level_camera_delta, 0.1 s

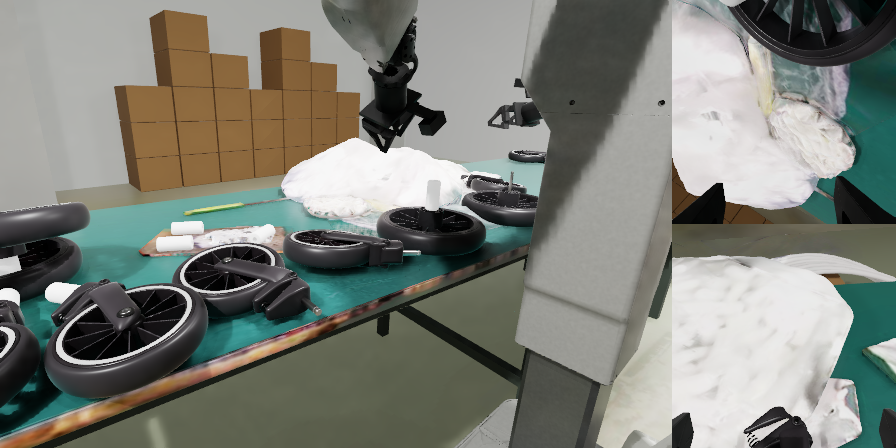R 517 57 1224, -46 32 83, 88 0 48, 89. L 111 73 777, 13 78 61, -65 54 -54, 51. Camera 294, 0 31 95, 100 -1 0

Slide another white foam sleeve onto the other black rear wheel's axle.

R521498516499502500499 L459502488497482484501
